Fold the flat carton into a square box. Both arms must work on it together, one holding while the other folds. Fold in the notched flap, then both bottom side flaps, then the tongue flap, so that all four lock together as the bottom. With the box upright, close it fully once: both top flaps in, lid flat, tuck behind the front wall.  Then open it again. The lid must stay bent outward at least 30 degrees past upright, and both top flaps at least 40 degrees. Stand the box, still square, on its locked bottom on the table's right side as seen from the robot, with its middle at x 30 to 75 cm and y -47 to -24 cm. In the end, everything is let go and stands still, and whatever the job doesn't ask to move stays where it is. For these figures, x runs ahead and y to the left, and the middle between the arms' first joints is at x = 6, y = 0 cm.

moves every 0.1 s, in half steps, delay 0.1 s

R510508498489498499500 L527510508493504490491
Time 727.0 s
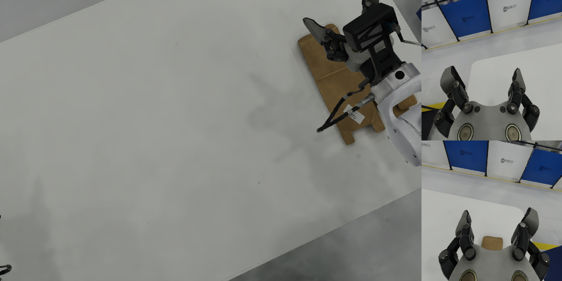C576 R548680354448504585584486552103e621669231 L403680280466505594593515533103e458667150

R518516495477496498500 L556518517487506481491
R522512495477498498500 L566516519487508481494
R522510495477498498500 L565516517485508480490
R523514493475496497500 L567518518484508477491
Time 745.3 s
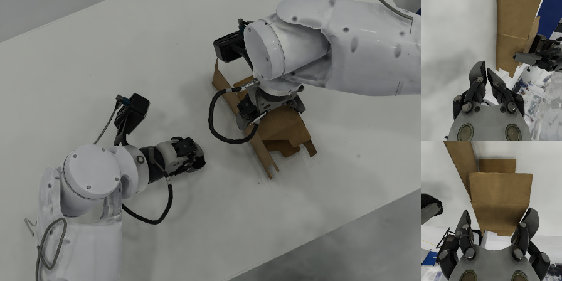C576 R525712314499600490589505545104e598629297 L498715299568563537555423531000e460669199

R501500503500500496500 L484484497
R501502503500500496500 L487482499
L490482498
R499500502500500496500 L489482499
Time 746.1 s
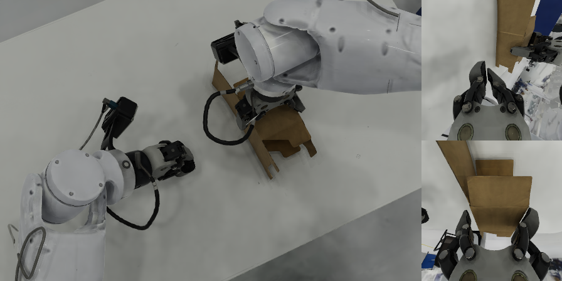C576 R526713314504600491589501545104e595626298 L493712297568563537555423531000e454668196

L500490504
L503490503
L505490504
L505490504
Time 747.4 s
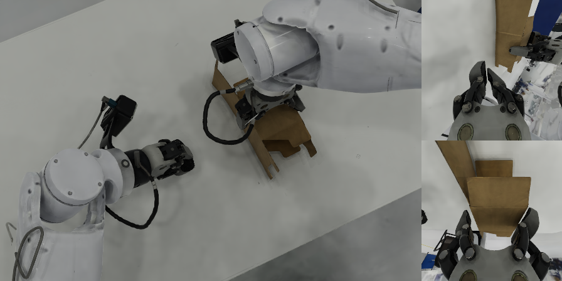C576 R526713315504600491589500545104e595625299 L493711298568563538555422530000e453667197

R500500500500500500494
R500500500500500500494
R500500500500500500489
R500500500500500500489
R500500500500500500489
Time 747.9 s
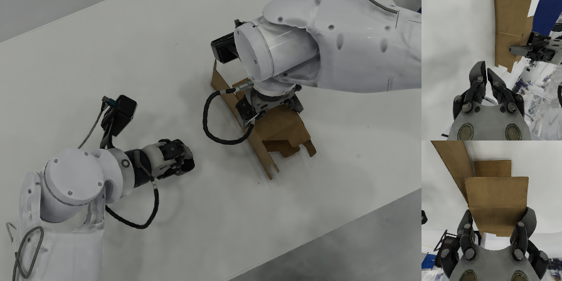C576 R526712315504600491589500545094e595625299 L493711298568563538555422530000e453667197

R500500500500500500493
R500500500500500500494
R500500500500500500494
R500500500500500500504
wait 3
R500494500
R500486500
R498460499500506513500
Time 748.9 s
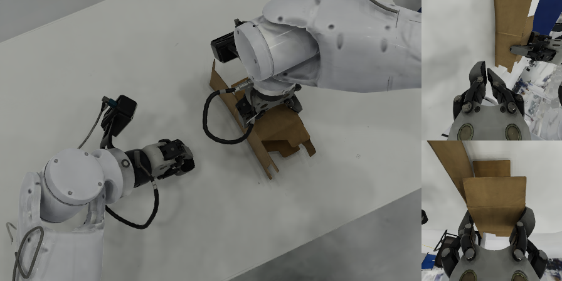C576 R525712315504600492589500545092e596625299 L493711298568563538555422530000e453667197

R497438497501514527500
R494444495502518534500
R487462485501516536500 Le485494500
R489476482501516536500 Le484494501
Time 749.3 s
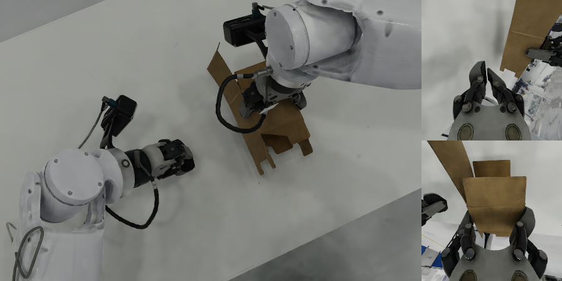C576 R524702315485599493591517537092e608624296 L494711298568563538555422530000e453667197

R489480482501518536500 L494504499
R490484480500518533500 L496504500
R487486481500516533500
R487486481501516536500
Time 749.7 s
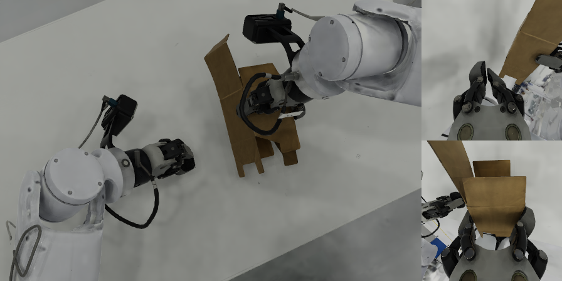C576 R521698312460592498589539526092e621629289 L494711298568563537555422530000e451666197

R491488482501518536500
R491488481500518533500e550502464
R491488481500516533500e545498466
R491488481501516531500 Le487494499
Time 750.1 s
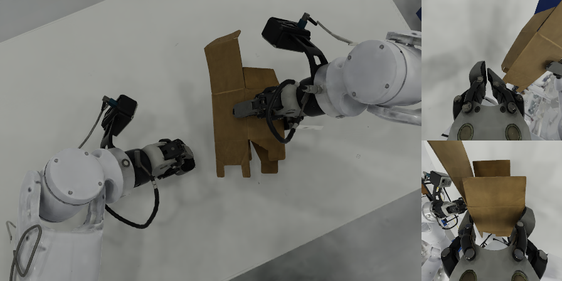C576 R518695310438578506578561515092e631632281 L494711298568563538555422530000e451666197

R492492479500516533500 Le487494500
R490490480500516533500 L491492485514502509500
R494492480498518532500 L489482475529502513500
R492490479500518533500 L491480463535504514500
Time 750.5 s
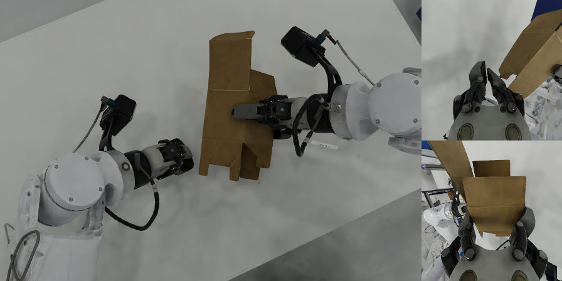C576 R515692307422561515562578508092e638632275 L493709297566562542558422524000e449666193

R492492479500516533500 L488484459533504515500
R492492479498516532500 L488484459533504515500
R492494479499516530500 L490484460535504516500
R490492478501516531500 L490486460533504515500
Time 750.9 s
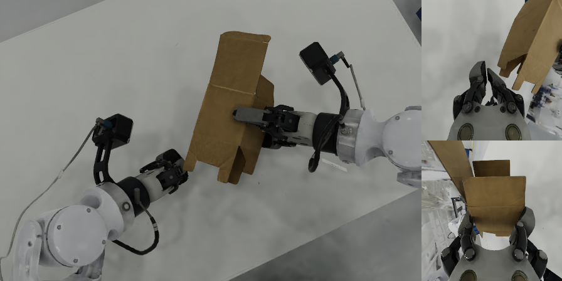C576 R513688305412540527542591501092e640634270 L491704291561556556567426502000e446667178

R489492477500516533500 L490486460533504515500
R491494481500516533500 L489484462533502515500
R491494481500516533500 L491484458533502515500
R491496481501516531500 L491484458533504515500
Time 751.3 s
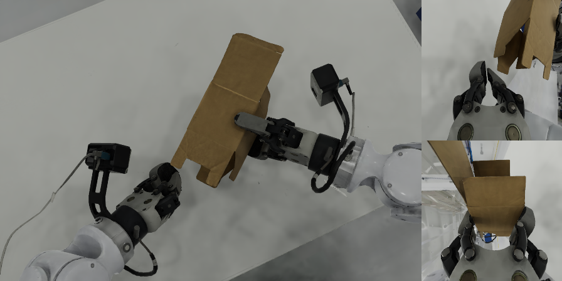C576 R511685302409516538517598499092e639640267 L489699285557546568574436482000e444665164

R491496481501516531500 L491486458532504517500
R495500487501510518500e488536473 L490486460532504517500
R499506493e497516483 L492484461533504515500
L490484460533504515500
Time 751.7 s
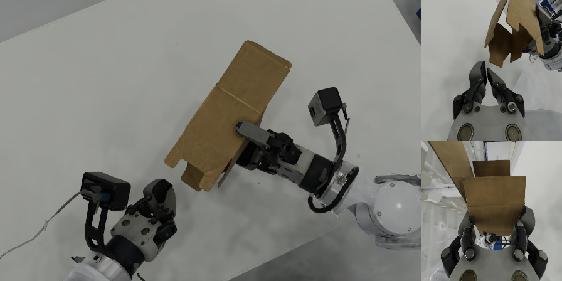C576 R509684299411501546500600498092e636648262 L487695279554534577580452465000e442660152

L492484461531504514500
L492486461531504514500
L491484463533504515500
L491484463533504515500
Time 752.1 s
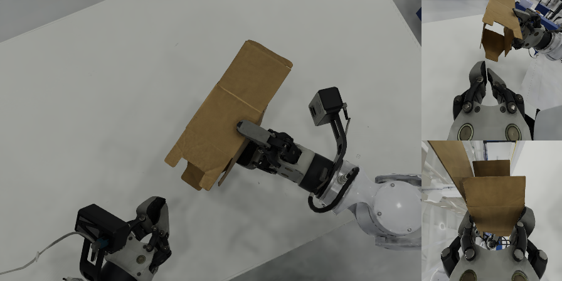C576 R509684299412501547500600499092e636648262 L485690273553519583583471453000e441655144

L491486463533504515500e508484468
L496486470533504515500e513492477
L500486480531502514500
L509490504520500509500
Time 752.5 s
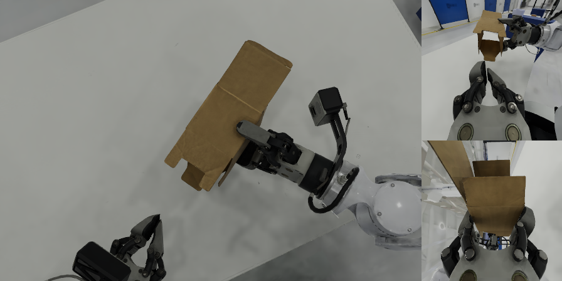C576 R509684299411501546500600499092e636648262 L483685267554504584584494446000e442653140

L518498519507500503500
L519496526
L509496518
L507498514
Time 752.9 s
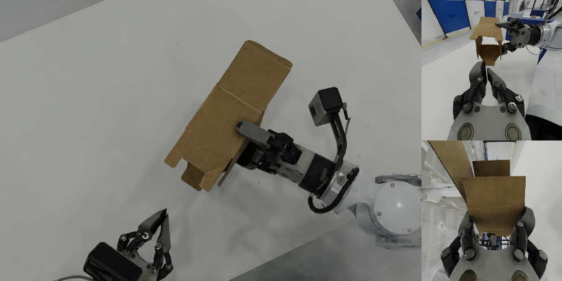C576 R509684299411501546500600499092e636648262 L486684269555500584584500445000e444656141

L508500512
L509498515
L509498515
L509500515
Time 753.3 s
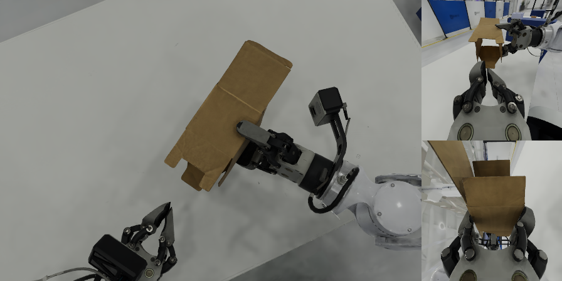C576 R509684299411501546500600499092e636648262 L487684272555500584584500445000e445657143

L509500513
L507498510
L502498505
hold
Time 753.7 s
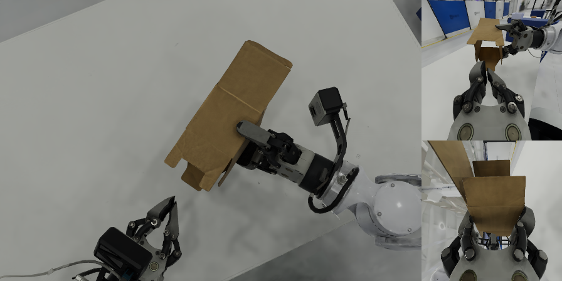C576 R509684299411501546500600499092e636648262 L489684274555500584584500445000e447659145

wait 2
L516504527503500499500
L531508552
L529502551
L528496550503500497515
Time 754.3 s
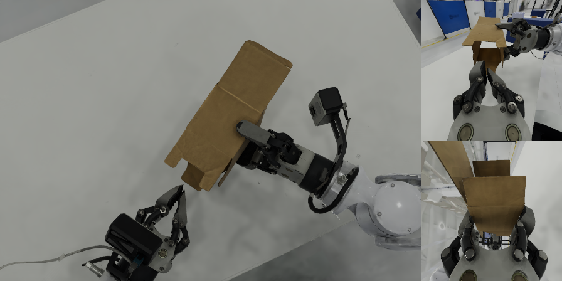C576 R509684299411501546500600499092e636648262 L492686280555500584584500445000e449663150

L532498554503500499515
L524496538503500499533
L509492515503500499524
L499498502500500500535
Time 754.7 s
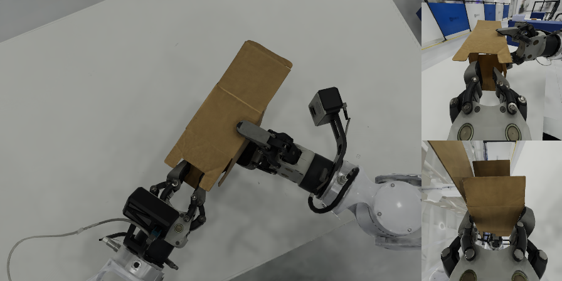C576 R509684299411501546500600499092e636648262 L497686287555498584584500445027e453667157

L499500502500500500523
L499500502500500500535
L502500501500500500524
L493498486500500500493
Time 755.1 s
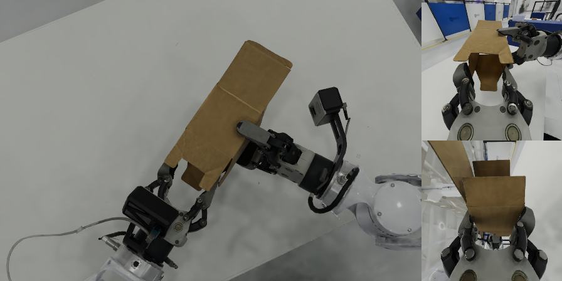C576 R509684299411501546500600499092e636648262 L497686288555498584584500445068e452667157

L482496472500500500481
L477492465500500500465
L480488467500500500476
L483476470500500500464
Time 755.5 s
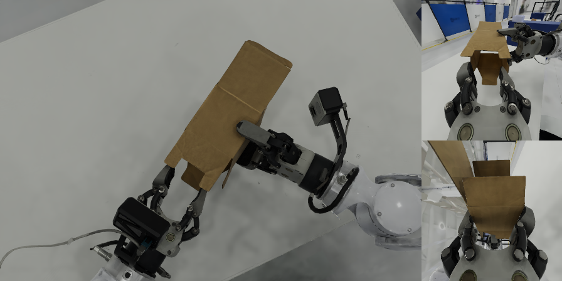C576 R509684299411501546500600499092e636648262 L494684283555498584584500445043e450665153

L484466473498500499475
L491440485497500501478
L500418496499500502490
L517428521502500501490
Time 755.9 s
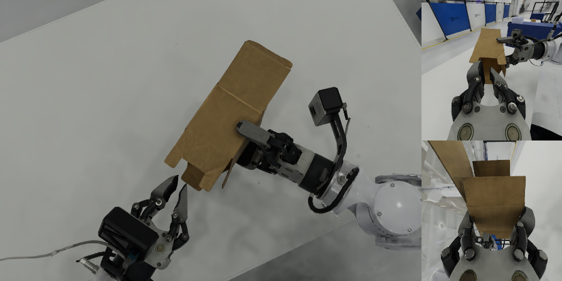C576 R509684299411501546500600499092e636648262 L492675280554499584584499446006e448662149

L531456543
L532470546
L519508531
L509544518
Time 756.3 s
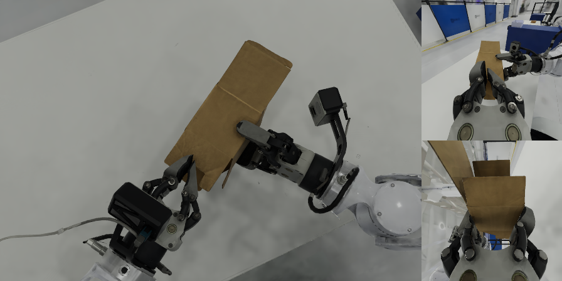C576 R509684299411501546500600499092e636648262 L496668286554499584584500446000e449665154

L506548507
L507534508
L507530510
L507530508
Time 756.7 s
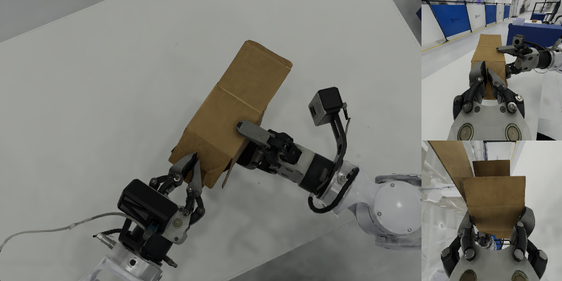C576 R509684299411501546500600499092e636648262 L497676288554499584584500446000e451666156

L506524507
L505514504
L506506507
L508504510
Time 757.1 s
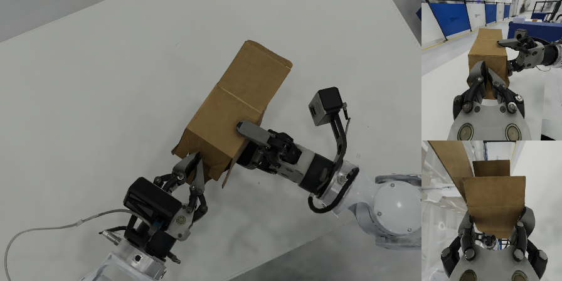C576 R509684299411501546500600499092e636648262 L498680290554499584584500446000e453667158

L510504511
L508504510
L508504512
L507502510
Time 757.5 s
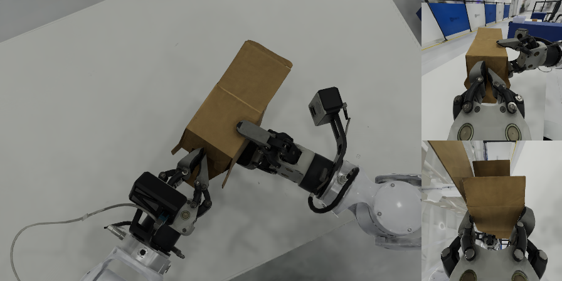C576 R509684299411501546500600499092e636648262 L500681292554499584584500446000e454668160

L505500504
hold
hold
hold
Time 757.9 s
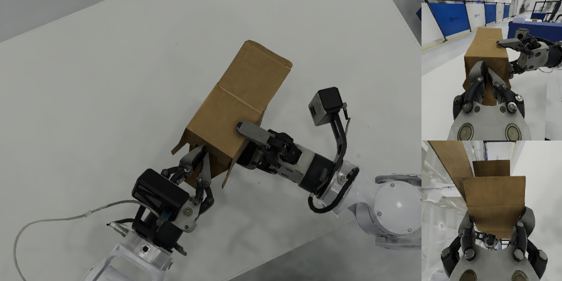C576 R509684299411501546500600499092e636648262 L500681293554499584584500446000e454669160

L482504476500500500520
L467510452500500500520
L471516453500500500516
L479516464497502501524
L481514469497502501521
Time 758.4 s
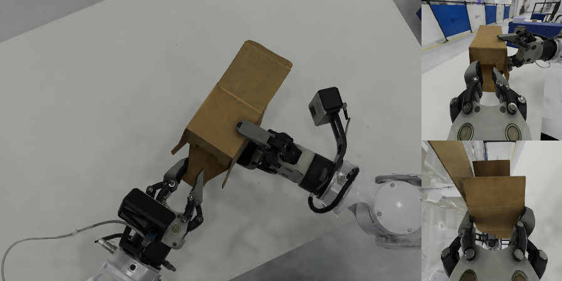C576 R509684299411501546500600499092e636648262 L496683286554498584584500446022e451666155

L486512478500500500534
L495512487500500500523
L499510493500500500534
L498510495498500499523
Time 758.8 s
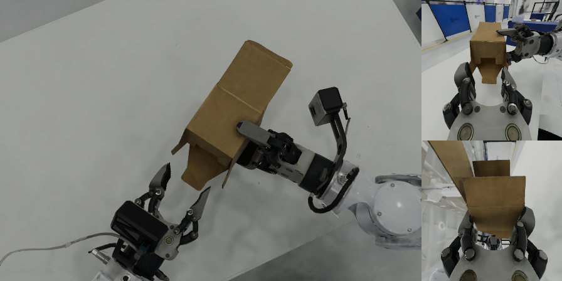C576 R509684299411501546500600499092e636648262 L494684283555497584584500445062e450665153

L500512500497500501534
L503512503499500502523
L519506526500500500516
L531500547501500498505
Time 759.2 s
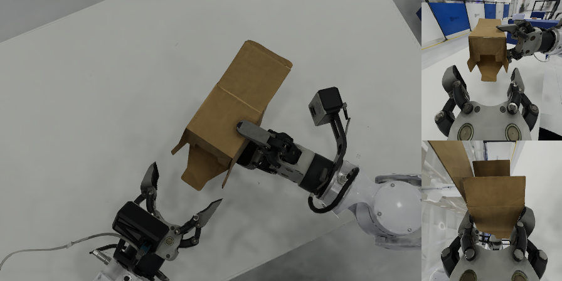C576 R509684299411501546500600499092e636648262 L494687283555499584584500445099e450665154

L524494538501508498460
L511492518502514501460
L501496512502512501460
L503498512500508500470
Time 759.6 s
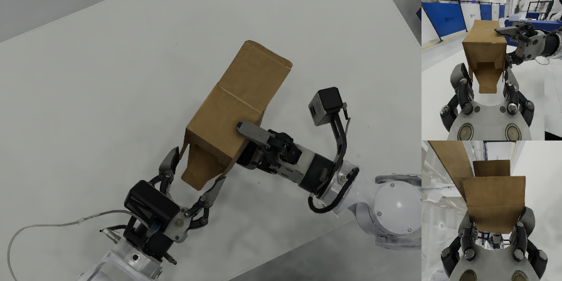C576 R509684299411501546500600499092e636648262 L498686289559498580580500441065e451668160

L509498515500504500472
L512498517500502500482
L493498486500494500474
L476496462500490500480
